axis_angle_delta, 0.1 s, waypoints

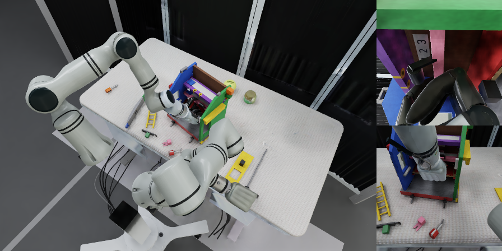R 265 -347 8, 74 2 -67, 3 -100 0, 34, tips -17 95 113, -33 123 135, -29 87 77, -41 86 60, -60 81 54. L 461 24 131, 94 35 3, 3 0 -100, 11, tips 14 97 105, 40 108 134, 36 84 80, 48 85 63, 64 81 53. Camera -136 -338 976, 46 31 -83, 57 -82 0

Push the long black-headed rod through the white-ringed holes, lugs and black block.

right position: 0.2 0.1 0.0; rotation: -0.09 -0.73 0.68 0.2; gripper: 0.0; thumb: 0.2 0.4 -0.7; index: 0.1 -0.8 -0.2; middle: 0.0 0.0 0.0
left position: 0.0 0.0 0.0; rotation: -0.48 0.67 0.56 0.2; gripper: 0.0; thumb: 0.0 0.0 0.0; index: 0.0 0.0 0.0; little: 0.0 0.0 0.0
